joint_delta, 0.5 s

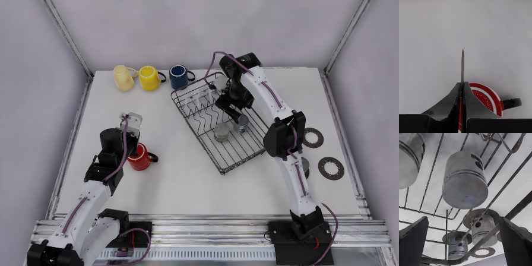R joints 25 140 146 -92 0 -28, 410 -126 134, 7 3 -100, 80 -60 3, 76. L joints -8 49 28 -4 0 14, 300 267 155, 89 -13 -43, -25 -95 -21, 2. Camera -156 7 954, 51 3 -86, 0 -100 -3

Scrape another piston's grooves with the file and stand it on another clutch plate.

R500500499500500500501 L522538456548502378498
